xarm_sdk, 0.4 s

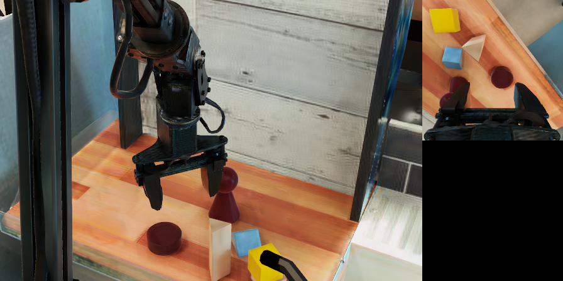R 291 99 91, 1 2 -100, -78 62 0, 55. Camera -142 -185 513, 71 41 -57, 50 -87 0
arm.set_servo_cartesian([290.9, 99.2, 90.8, 179.9, 1.5, -128.3])
arm.set_gripper_position(836)

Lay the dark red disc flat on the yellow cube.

arm.set_servo_cartesian([287.7, 124.5, 64.8, 179.9, 1.3, -127.0])
arm.set_gripper_position(850)
